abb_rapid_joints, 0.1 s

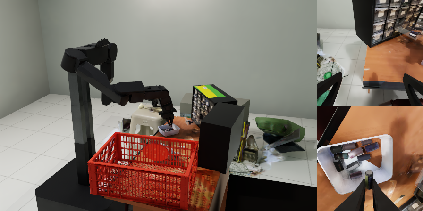R joints -64 6 69 -52 22 73 10, 554 -21 69, 20 15 -97, 75 61 25, 11. L joints -5 -5 2 106 6 0 -31, 439 233 103, 94 0 -34, 1 -100 2, 99. Camera 1076 -1668 822, -32 88 -34, 94 34 0
T_ROB_R: MoveAbsJ [-63.7,5.7,68.9,-51.9,21.9,72.6,10.3], vmax, fine, tool0;
T_ROB_R: g_MoveTo 10.8;
T_ROB_L: MoveAbsJ [-5.0,-4.7,1.7,105.9,6.0,0.4,-31.0], vmax, fine, tool0;
T_ROB_L: g_MoveTo 99.1;

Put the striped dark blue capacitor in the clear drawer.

T_ROB_R: MoveAbsJ [-63.4,6.5,59.8,-54.3,15.8,74.5,18.8], vmax, fine, tool0;
T_ROB_R: g_MoveTo 4.3;
